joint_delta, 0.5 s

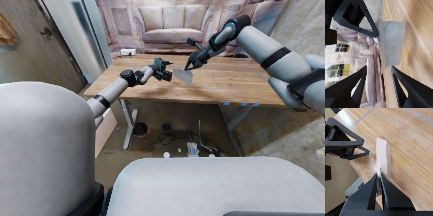R joints -60 37 -30 -93 56 71 -27, 612 -97 140, 36 53 -76, 69 -70 -16, 8. L joints -33 32 -28 -97 -37 -26 -18, 635 -8 132, 55 -82 -13, -10 9 -99, 54. Torso joints 539. Base. Camera 62 55 387, 70 -3 -71, -2 -100 2

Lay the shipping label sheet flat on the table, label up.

R494500498493502492500492 L500500499500500500501499 B500500500
